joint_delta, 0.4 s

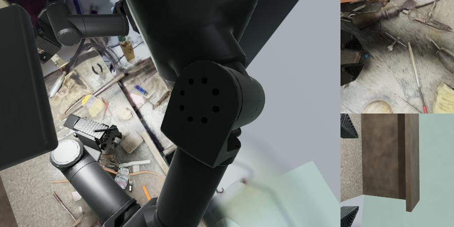R joints 1 -9 -1 -119 -8 41 5, 582 -228 224, 94 14 -30, 15 -99 1, 108. L joints -51 36 -77 -103 125 70 70, 278 94 48, -1 -3 -100, -70 -71 3, 22. Camera 108 278 788, -11 -27 -96, -92 38 0

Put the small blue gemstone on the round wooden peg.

L476487465509516484518499
